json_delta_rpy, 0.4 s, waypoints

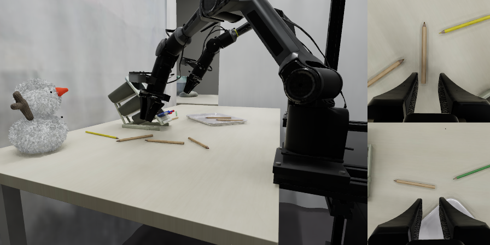R 463 -220 139, 52 9 -85, 14 -99 -2, 23. L 448 151 68, 20 30 -93, 87 -49 3, 30. Camera 43 771 181, 40 -90 -18, -91 -40 0

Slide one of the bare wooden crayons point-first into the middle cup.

{"right": {"position": {"x": 0.9, "y": -0.5, "z": 5.6}, "rotation": {"roll": 0.0, "pitch": -0.8, "yaw": 0.0}, "grip": 0.24}, "left": {"position": {"x": -4.7, "y": 4.5, "z": -5.6}, "rotation": {"roll": 1.9, "pitch": 1.3, "yaw": 0.6}}}
